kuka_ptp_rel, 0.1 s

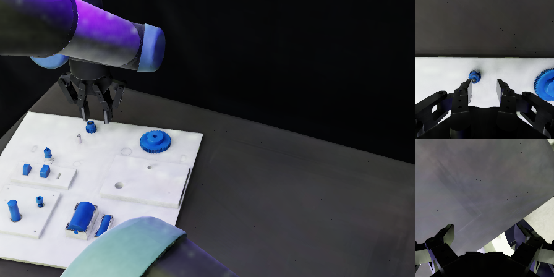R joints -204 -117 116 -89 -90 18, 328 -248 311, -1 1 -100, -67 -75 0, 85. L joints -176 -61 99 -128 -90 -5, 603 429 57, 0 0 -100, 16 -99 0, 37. Camera -317 -148 911, 71 26 -66, 34 -94 0

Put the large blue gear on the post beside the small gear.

L: PTP_REL {A1 -2.21, A2 -0.27, A3 0.61, A4 -0.40, A5 0.01, A6 -2.20}
L: GRIP(47.8)
